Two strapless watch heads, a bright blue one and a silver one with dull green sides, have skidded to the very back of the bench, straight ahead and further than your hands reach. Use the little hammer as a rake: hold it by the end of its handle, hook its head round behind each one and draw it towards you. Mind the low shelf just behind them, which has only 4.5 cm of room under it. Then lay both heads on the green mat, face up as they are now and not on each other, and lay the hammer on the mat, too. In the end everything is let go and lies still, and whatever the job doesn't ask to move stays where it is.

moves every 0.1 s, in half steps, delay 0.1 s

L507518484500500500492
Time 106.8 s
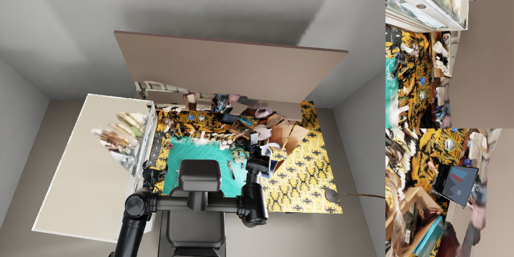C566 R589812378478558579597502525107e578778255 L453783330519529594598499480107e431736198

L513538466500500500492
L516558453496500499479e467480501
L518562451496500499483e454484506
L525562447496502501488
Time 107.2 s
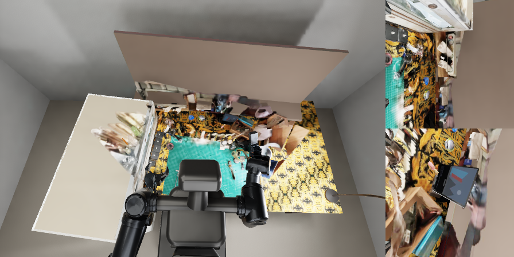C566 R589812378478558579597502525107e578778255 L454789324518528594598500481092e429734198

L516544464
L513542466498500498486e476500510
L516546460500500500486e470504513
L524562450498502500490
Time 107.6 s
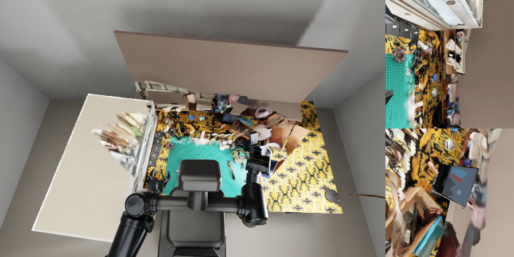C566 R589812378478558579597502525107e578778255 L457798316518529594598500481077e426733199

L517542465
L513542466498500498487e494510508
L516546462500500500487e490516510
L522560452498502500491
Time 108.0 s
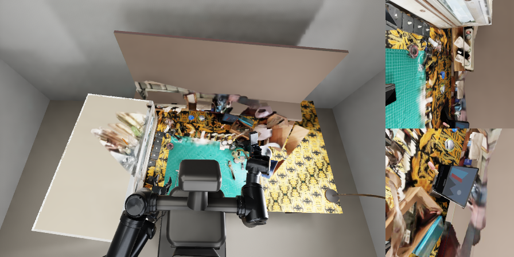C566 R589812378478558579597502525107e578778255 L460807309518529594598500481064e425735200

L517540467
L513540468498500498488
L516546462500500500488e501524512
L520560452498500500491e502530516
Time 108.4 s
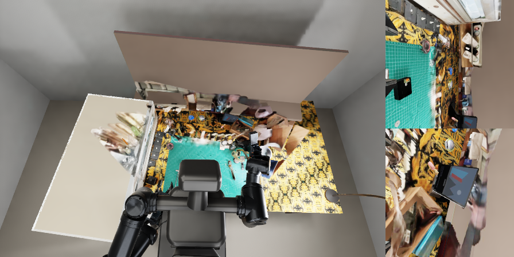C566 R589812378478558579597502525107e578778255 L463816301518530594598500481053e426739201

L517540467
L514538470498500500490
L515540466500498500490
L516544464498500500493e502528518
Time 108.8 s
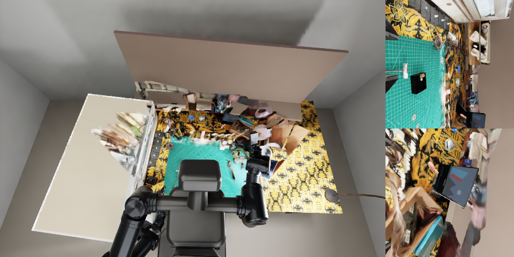C566 R589812378478558579597502525107e578778255 L466824294518530594598500481042e427743204

L512536473e492526520
L511524483
L509520486500500498494
L507518486500500500494
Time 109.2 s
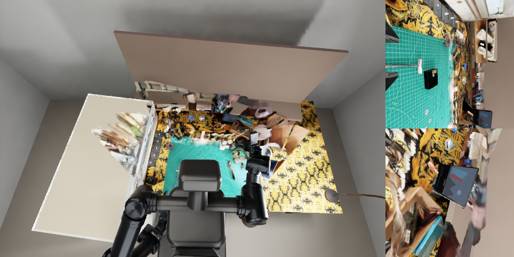C566 R589812378478558579597502525107e578778255 L468831288518531593598500481037e427747206

L507516486e495514513
L506514490e489514515
L508512492
L506512490
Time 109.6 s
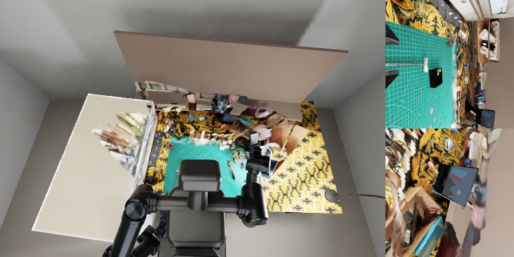C566 R589812378478558579597502525107e578778255 L469834286518531593598501481032e427750208

L506512488
L505510493
L503504497e492506510
Le490504508
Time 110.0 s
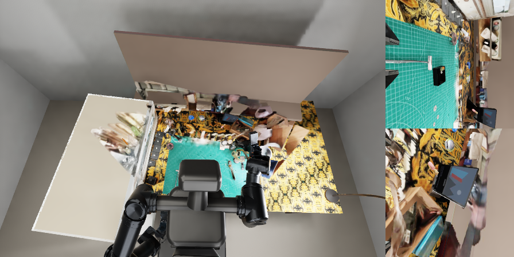C566 R589812378478558579597502525107e578778255 L470836284518531593598501481032e428751209

hold
hold
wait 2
L505514515500498500495
L508526527500498500495
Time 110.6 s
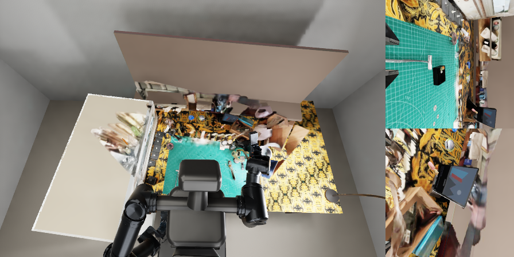C566 R589812378478558579597502525107e578778255 L470836285518531593598501481032e427752210

L508522525
L506518519500502500492
L507520515500502498493e495522524
L507520515500500500495e496522526
